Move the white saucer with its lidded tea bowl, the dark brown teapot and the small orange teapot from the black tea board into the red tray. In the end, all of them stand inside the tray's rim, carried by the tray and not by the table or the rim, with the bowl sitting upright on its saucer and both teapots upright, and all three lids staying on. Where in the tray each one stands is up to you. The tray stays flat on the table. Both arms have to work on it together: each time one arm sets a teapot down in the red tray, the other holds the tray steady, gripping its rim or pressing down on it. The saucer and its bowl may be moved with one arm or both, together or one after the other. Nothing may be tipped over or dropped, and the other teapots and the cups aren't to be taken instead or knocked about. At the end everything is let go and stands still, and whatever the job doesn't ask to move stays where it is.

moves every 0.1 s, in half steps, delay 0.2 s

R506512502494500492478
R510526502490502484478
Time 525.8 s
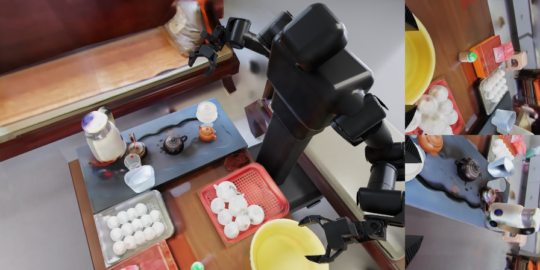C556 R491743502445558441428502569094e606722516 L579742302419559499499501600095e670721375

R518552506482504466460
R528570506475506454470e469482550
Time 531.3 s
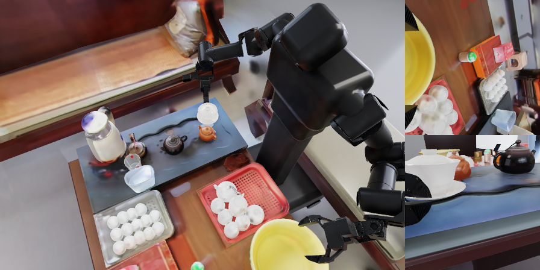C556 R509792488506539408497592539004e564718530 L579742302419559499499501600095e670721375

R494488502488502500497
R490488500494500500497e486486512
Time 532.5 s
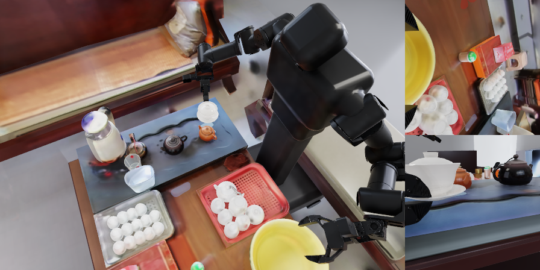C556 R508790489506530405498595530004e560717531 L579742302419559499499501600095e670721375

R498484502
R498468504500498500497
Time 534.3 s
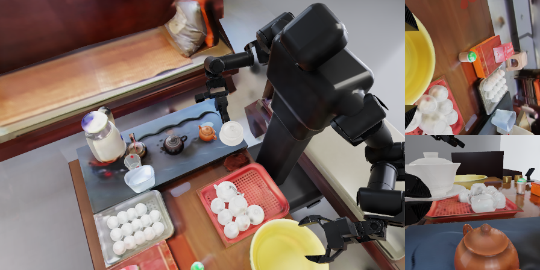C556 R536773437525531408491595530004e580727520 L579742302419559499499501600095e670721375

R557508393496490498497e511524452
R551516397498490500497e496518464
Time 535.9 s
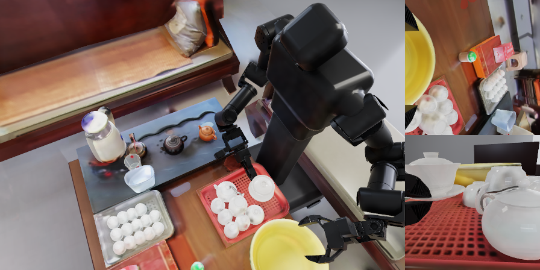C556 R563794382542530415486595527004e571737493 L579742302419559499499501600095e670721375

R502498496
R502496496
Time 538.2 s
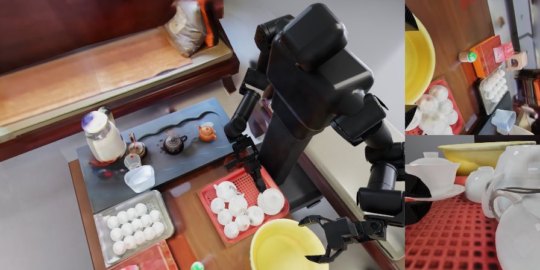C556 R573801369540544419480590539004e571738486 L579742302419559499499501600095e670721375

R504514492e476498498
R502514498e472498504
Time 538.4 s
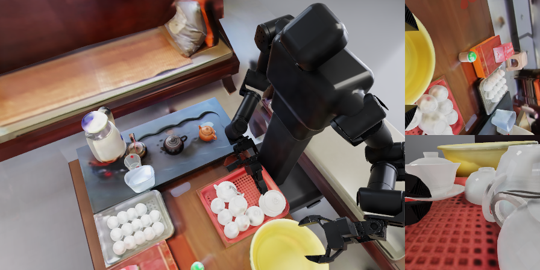C556 R574801367540542419481591538004e570738485 L579742302419559499499501600095e670721375

R502516504
R502514506
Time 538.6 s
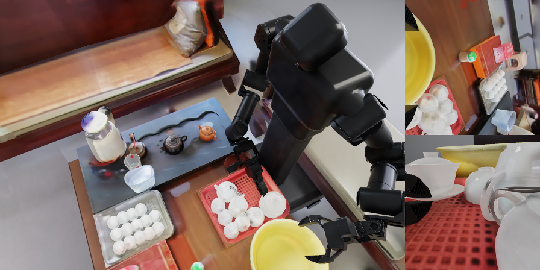C556 R574802366540541418482591537004e568738485 L579742302419559499499501600095e670721375

R502514508
R502514508
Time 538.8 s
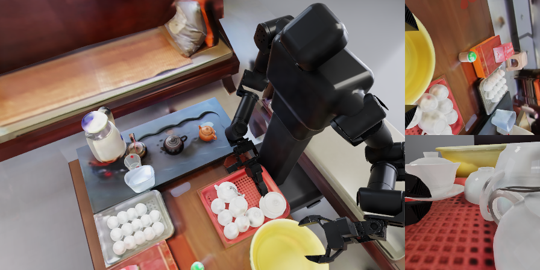C556 R574802366540541418482591536004e567738485 L579742302419559499499501600095e670721375

R502512508
R502512508
R502512508
R502512508
R502512508
R502510508502500500514
R502510508502500500507
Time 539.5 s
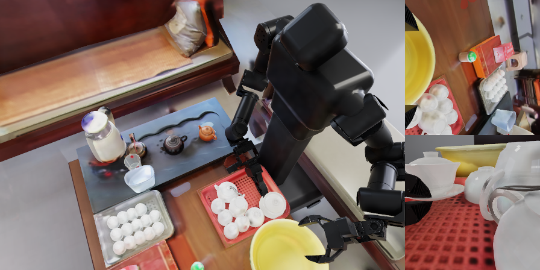C556 R574802366540541418482591537004e567738485 L579742302419559499499501600095e670721375

R502506506
R500500502e482498508 Le522480492
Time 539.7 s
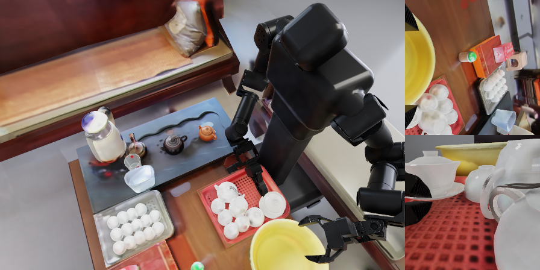C556 R575803367540542418481591537010e567738485 L579742302419559499499501600095e670721375

R498500506e478496512 Le526474488
R496498508 L504504502
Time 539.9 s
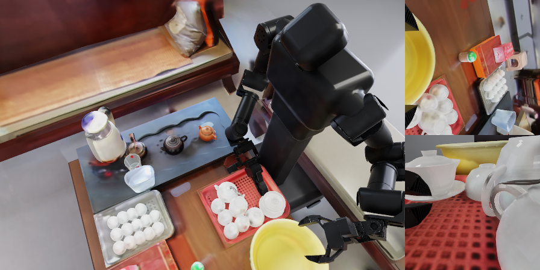C556 R575803367540542418482591538010e566738486 L578741301418558498498501600095e671720375

R492492512 L494508502500500496486
R490486514 L484512502498502494486
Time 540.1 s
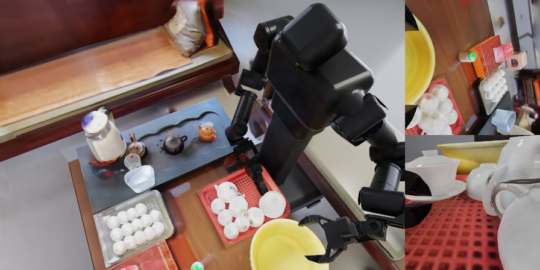C556 R575803368540542419481591537010e565737487 L579742302419559499499501600095e672718374

R486470524500500502500 L466522508496506490474e519476454
R484456532500498504500 L456534509496506484480e517476438
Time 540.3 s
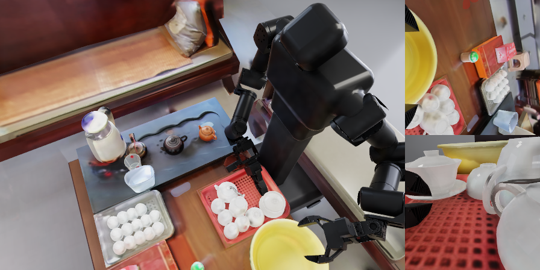C556 R574802369540542419481591538010e564737489 L578744302421561499499501600087e673718372

R475444546502494518509e479484562 L444552519496510476474
R471436554504488530509e473480570 L434558521496512472482
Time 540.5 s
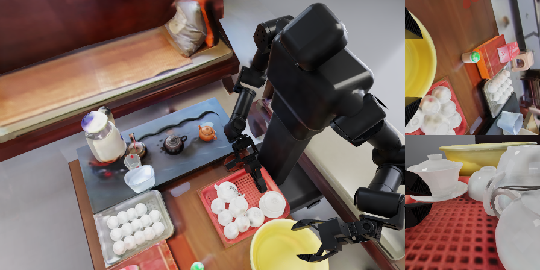C556 R572799373540544420479590538010e563736493 L574747302424565498501503600071e673717367

R467432564505478548514 L426560523496514472474
R465430568509470560510 L426562521494514472481
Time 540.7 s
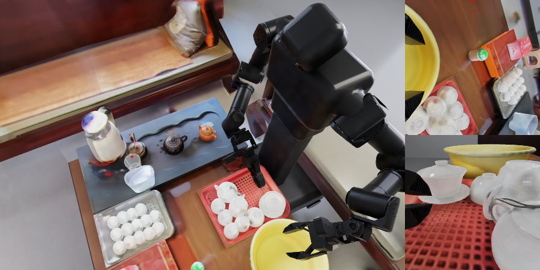C556 R569794379538550422468586540016e561734500 L568753303431573500504504600058e672716358

R457436573513458568513 L428566523496514472473
R453442573517448572509 L428566523498514470481
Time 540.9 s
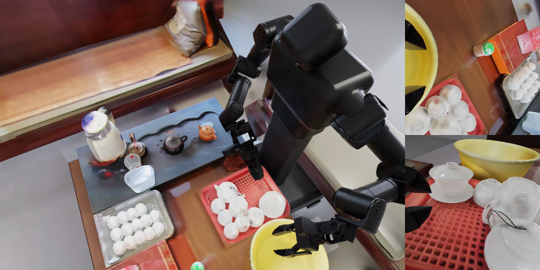C556 R565788387534562429446575539023e556731506 L560759304439579501509506599044e667716347

R443456573521442570513 L430566519498514470474
R439460569521438566510e402464469 L430566519496516470482
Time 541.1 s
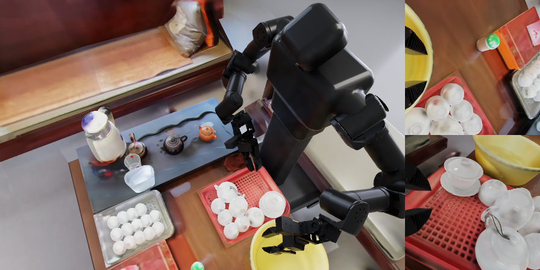C556 R559784395528575440422554532030e548728507 L553765306447585503513505599029e658716336

R429470569525434562513 L434568519498516470477
R427476567531432556509 L436566517498514470485
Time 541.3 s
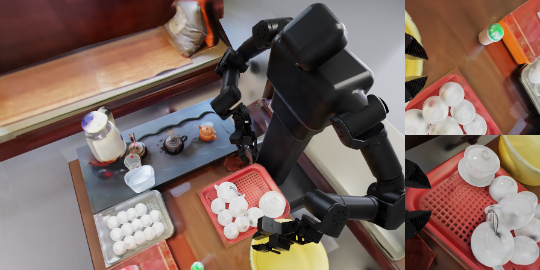C556 R552780403520586452406531517037e539724505 L546771307456590504519505598016e647715327

R423480565535430550513 L446558511498512474492
R417484571539426547510e341332422 L456550509498510478500
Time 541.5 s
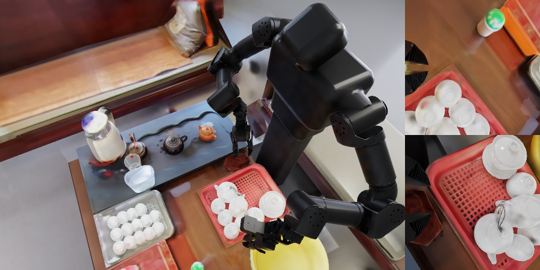C556 R545778411512594466401511496044e527718499 L539777309466594506524503597000e635714322

R413488581545426541512e367310410 L476538502498506482500
R413486583549424537508 L486530504498504488500
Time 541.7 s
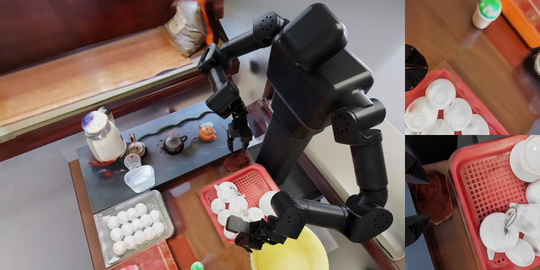C556 R538776417503598481404498471051e513704491 L533781310473596507528501596000e625713319

R423486571546434529505 L500520500498502494500
R441488563540446521500 L510516502
